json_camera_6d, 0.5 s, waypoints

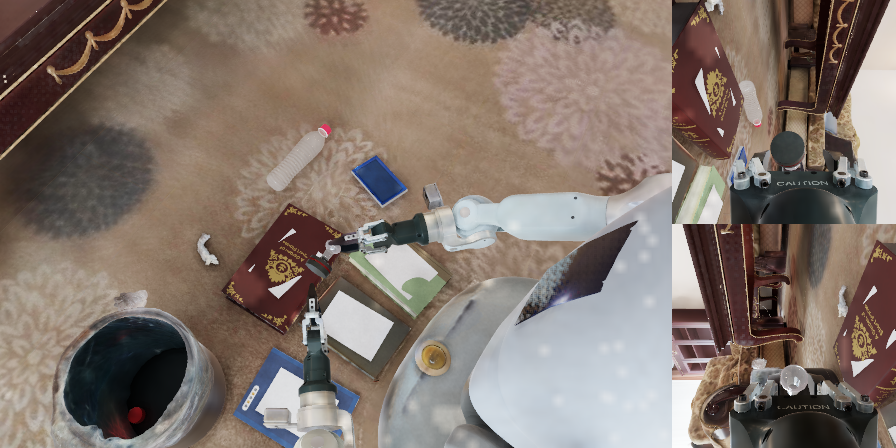R -2 46 985, -98 19 2, 10 43 90, 33. L -43 137 927, -6 -86 51, -6 -50 -86, 67. Camera 1100, 0 -45 -90
{"right": {"position": [-0.002, 0.046, 0.985], "rotation": [-0.164, -0.881, 0.445, 0.100, 0.434, 0.896], "gripper": 0.033}, "left": {"position": [-0.043, 0.137, 0.927], "rotation": [-0.996, 0.086, 0.022, -0.062, -0.505, -0.861], "gripper": 0.067}}

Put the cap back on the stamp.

{"right": {"position": [0.035, -0.011, 1.026], "rotation": [-0.250, -0.947, 0.201, 0.211, 0.149, 0.966], "gripper": 0.020}, "left": {"position": [-0.041, 0.153, 0.900], "rotation": [-0.996, 0.083, 0.022, -0.061, -0.502, -0.863], "gripper": 0.068}}
